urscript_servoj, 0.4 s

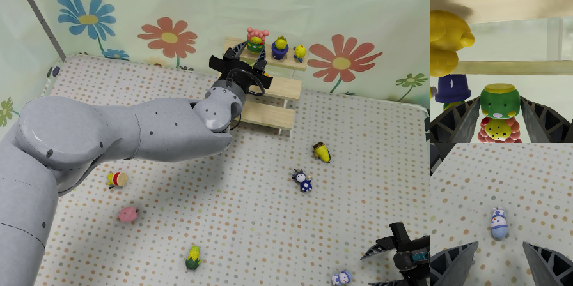R joints 6 -15 -53 -91 25 -27 50, 249 -292 61, -18 54 -82, 94 33 1, 45. L joints 18 -79 33 -57 82 33 -32, 677 7 177, 96 -25 -12, 25 97 2, 40. Camera 112 -3 819, 43 8 -90, 18 -98 0
servoj([0.1105, -0.2679, -0.9172, -1.5908, 0.4299, -0.4771, 0.8760]) # right
rq_move(109) # right
servoj([0.3088, -1.3749, 0.5708, -0.9890, 1.4256, 0.5758, -0.5611]) # left
rq_move(126) # left

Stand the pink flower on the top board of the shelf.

servoj([-0.0231, -0.3768, -0.9326, -1.5772, 0.4210, -0.4532, 0.6958]) # right
servoj([0.3555, -1.4129, 0.5684, -0.8900, 1.4223, 0.5902, -0.5083]) # left
rq_move(187) # left
